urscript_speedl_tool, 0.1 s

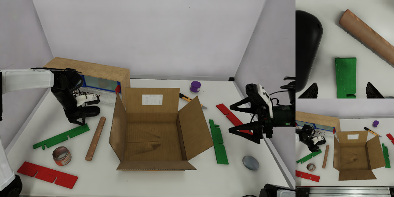R 266 404 365, -85 42 31, -35 -1 -94, 95. L -286 609 539, 17 98 9, 51 -1 -86, 68. Camera 678, 1 67 74, 100 -2 0

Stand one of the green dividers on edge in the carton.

speedl(in_tool([0.000, 0.000, 0.000, 0.00, 0.00, 0.00]), a=5) # right
rq_move(0) # right
speedl(in_tool([-0.008, 0.004, 0.021, -0.04, -0.05, 0.03]), a=5) # left
rq_move(71) # left
